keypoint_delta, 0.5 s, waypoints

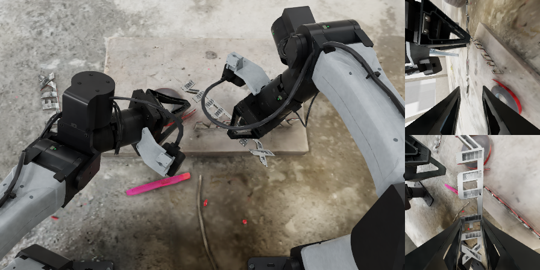R 102 585 253, -47 88 -12, 63 42 65, 36. L -8 574 274, 79 42 46, -29 90 -32, 40. Camera 700, 6 93 38, 100 -6 0

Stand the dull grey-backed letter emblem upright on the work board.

R500500500507505508492495492 L551517527496506497500498501
